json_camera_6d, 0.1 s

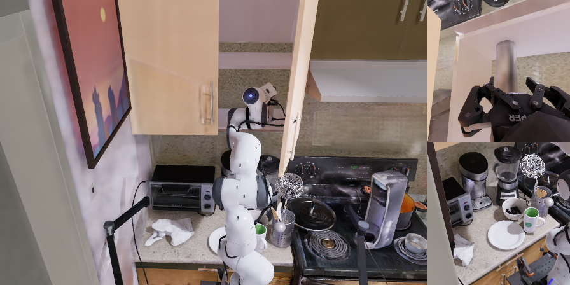R 263 -208 1706, 32 -4 95, -93 -19 31, 82. Camera 1397, 0 -87 -49
{"arm": {"position": [0.263, -0.208, 1.706], "rotation": [-0.168, 0.981, 0.096, -0.933, -0.190, 0.307], "gripper": 0.082}}

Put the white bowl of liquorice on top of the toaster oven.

{"arm": {"position": [0.253, -0.168, 1.668], "rotation": [-0.180, 0.982, 0.058, -0.923, -0.189, 0.336], "gripper": 0.082}}
